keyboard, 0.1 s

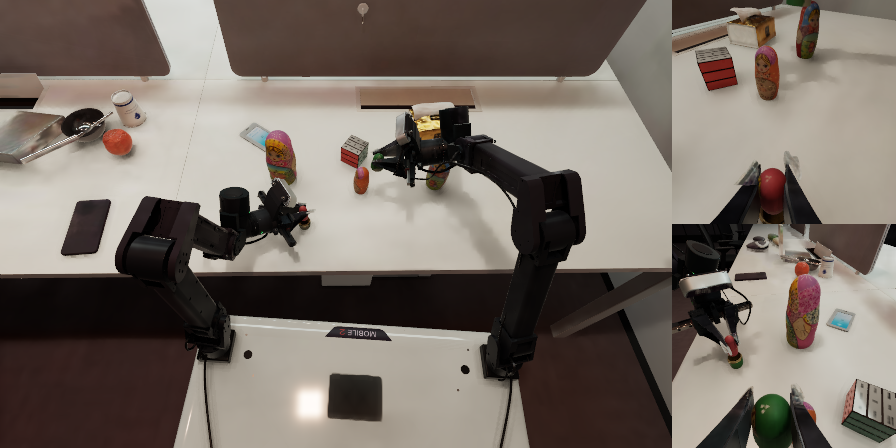R 107 692 591, -95 29 9, 10 1 100, 23. L -69 795 510, 81 32 49, 52 -2 -85, 18. Camera 866, 1 86 51, 100 -1 0

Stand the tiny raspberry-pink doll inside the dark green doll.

R> x13 L> f2 x15
